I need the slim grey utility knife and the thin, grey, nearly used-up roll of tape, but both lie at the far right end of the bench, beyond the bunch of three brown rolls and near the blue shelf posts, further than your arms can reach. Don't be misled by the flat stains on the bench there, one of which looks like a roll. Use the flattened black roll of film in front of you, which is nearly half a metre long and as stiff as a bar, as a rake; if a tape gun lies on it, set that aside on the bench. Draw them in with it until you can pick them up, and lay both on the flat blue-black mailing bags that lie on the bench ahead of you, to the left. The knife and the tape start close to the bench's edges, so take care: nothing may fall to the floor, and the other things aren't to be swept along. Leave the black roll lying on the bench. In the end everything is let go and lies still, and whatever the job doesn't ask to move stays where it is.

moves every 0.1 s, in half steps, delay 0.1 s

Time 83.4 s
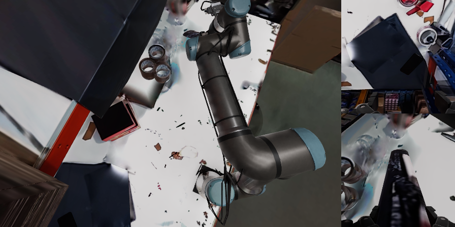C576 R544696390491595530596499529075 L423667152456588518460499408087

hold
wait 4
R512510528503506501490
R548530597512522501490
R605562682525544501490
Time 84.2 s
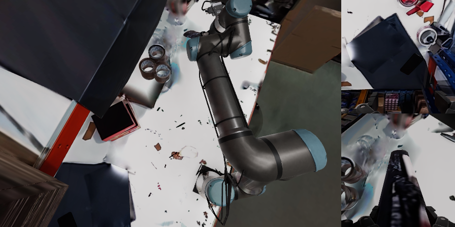C576 R544696390491595530596500529075 L423667152456588518460499408087

R600558672524540499490
R650586722534556501490
R620570668527544500490
R660592695534554501490
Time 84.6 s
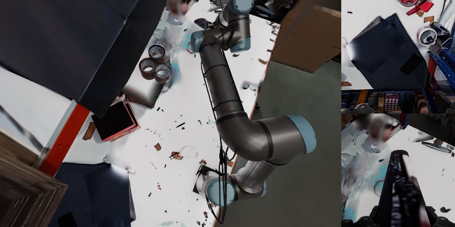C576 R556703411497591541599498512075 L423667152456588518460499408087

R625574643526542503490
R649586649530546503490
R633578623526540503490
R604560591519530502490
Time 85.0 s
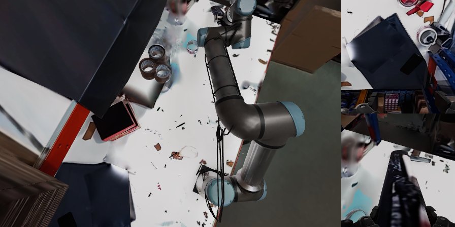C576 R573712431505586551600498492075 L423667152456588518460499408087

R570540559513520500490
R539524532507512501490
R520512517504506500490
R509508509
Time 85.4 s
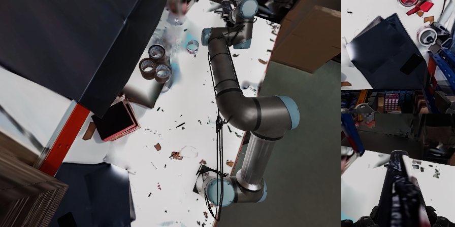C576 R582718439510583556599500483075 L423667152456588518460499408087

R504504504
R502502504
hold
hold
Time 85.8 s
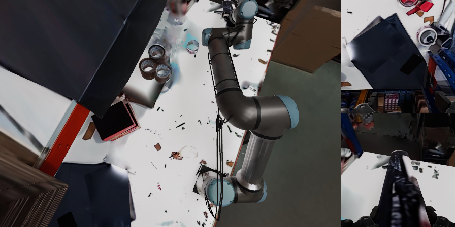C576 R584718440511582556598500481075 L423667152456588518460499408087

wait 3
R499512498
R499524498
R501536497
R501536497
R502540499
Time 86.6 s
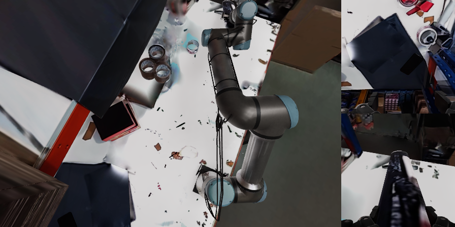C576 R584720440511582557598500481075 L423667152456588518460499408087

R502542499
R502546499
R502540499
R499524489496500500490
